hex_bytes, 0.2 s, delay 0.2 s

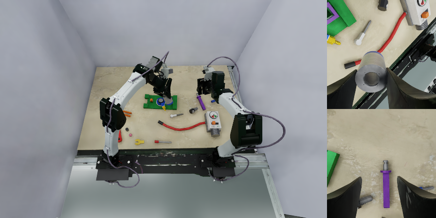R 242 811 599, -25 59 77, 96 3 29, 56. L 15 758 502, 62 78 6, 69 -51 -52, 44. Camera 966, -1 88 48, 100 1 0

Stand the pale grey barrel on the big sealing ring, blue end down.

7F281A8097F47E27EA5E57FE6F18BB8EA83098AA73
